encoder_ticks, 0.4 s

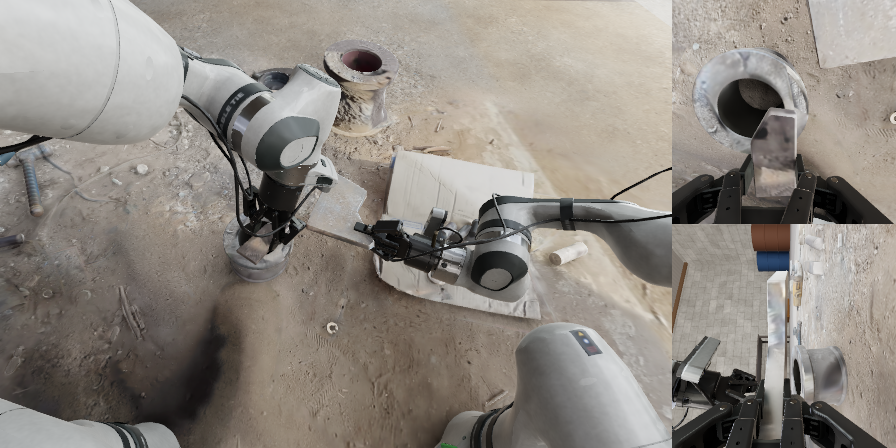R joints 98 -64 -118 -151 78 144 -90, 424 -100 139, 41 91 0, 0 0 -100, 20. L joints -18 6 -15 -130 12 115 -5, 385 105 167, -20 32 -93, -60 -79 -14, 47. Camera -5 -1 769, 58 -6 -81, -4 -100 5
3159,1324,704,332,2940,3682,1021,20,1847,2120,1877,574,2185,3355,1992,47

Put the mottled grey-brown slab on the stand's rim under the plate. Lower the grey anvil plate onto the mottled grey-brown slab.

3145,1341,694,347,2906,3657,1063,0,1831,2218,1877,664,2188,3347,1912,7
